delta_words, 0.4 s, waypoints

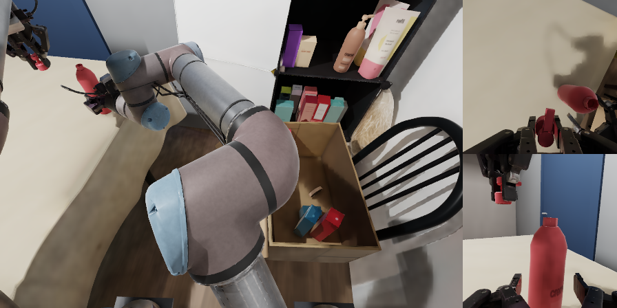R -452 464 579, -80 18 57, 58 0 82, 71. L -542 344 555, 0 100 0, 97 0 26, 26. Camera 559, -2 82 57, 100 2 0

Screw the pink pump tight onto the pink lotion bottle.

R left 20 away 14 tipaway 0 open 1 L right 0 close 26
